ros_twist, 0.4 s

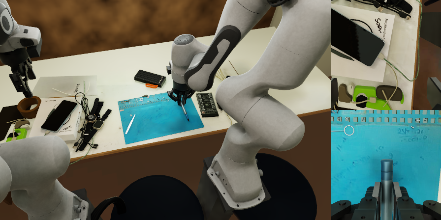R 340 -224 50, 1 -4 -100, 0 -100 4, 10. L 319 312 304, -4 2 -100, -100 1 4, 85. Camera -337 37 849, 62 -17 -76, -26 -96 0

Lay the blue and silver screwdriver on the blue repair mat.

right_twist: {linear: {x: 0.000, y: 0.000, z: -0.027}, angular: {x: 0.00, y: 0.01, z: 0.01}}
right_gripper: {position: 0.000}
left_twist: {linear: {x: 0.000, y: 0.000, z: 0.000}, angular: {x: 0.00, y: 0.00, z: 0.00}}
left_gripper: {position: 0.085}
